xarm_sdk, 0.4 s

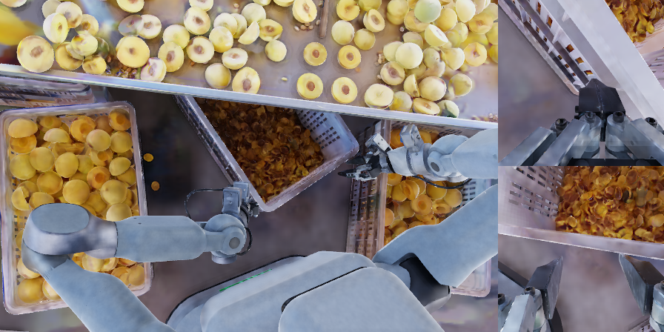R 227 -363 318, 22 50 -84, 39 -83 -39, 52. L 251 -94 222, 23 -44 -87, -43 -85 31, 0. Camera 210 131 1455, 10 -20 -97, -36 -92 16
right.set_servo_cartesian([226.9, -363.1, 318.4, -155.0, -22.2, 15.0])
right.set_gripper_position(436)
left.set_servo_cartesian([250.6, -93.6, 221.6, 160.2, -22.7, -19.1])
left.set_gripper_position(3)

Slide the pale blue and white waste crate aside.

right.set_servo_cartesian([227.0, -363.2, 318.5, -154.9, -22.2, 15.0])
right.set_gripper_position(437)
left.set_servo_cartesian([251.9, -97.9, 225.2, 159.7, -22.9, -18.8])
left.set_gripper_position(25)
